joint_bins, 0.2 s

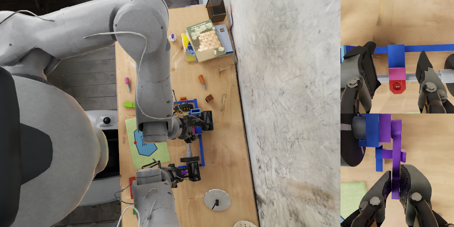R joints 27 -94 -70 -116 102 17 -36, 337 -114 51, 42 2 -91, 3 -100 -1, 9. L joints -23 -89 53 -107 -97 34 45, 429 50 125, 65 -3 -76, -4 -100 1, 45. Camera 310 -26 949, 2 19 -98, 99 -10 0

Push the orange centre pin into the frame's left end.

128 128 128 128 128 128 128 0 109 152 159 114 204 105 83 95
